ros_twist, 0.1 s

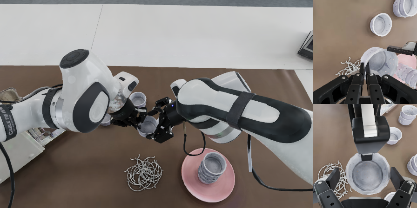R 482 34 171, 1 71 -71, 100 -3 -2, 88. L 485 71 167, 2 -34 -94, 7 -94 34, 6. Camera 151 16 792, 56 -2 -83, 0 -100 2

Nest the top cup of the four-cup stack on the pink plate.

right_twist: {linear: {x: 0.000, y: 0.000, z: 0.000}, angular: {x: 0.00, y: 0.00, z: 0.00}}
right_gripper: {position: 0.088}
left_twist: {linear: {x: 0.000, y: 0.000, z: 0.000}, angular: {x: 0.00, y: 0.00, z: 0.00}}
left_gripper: {position: 0.000}
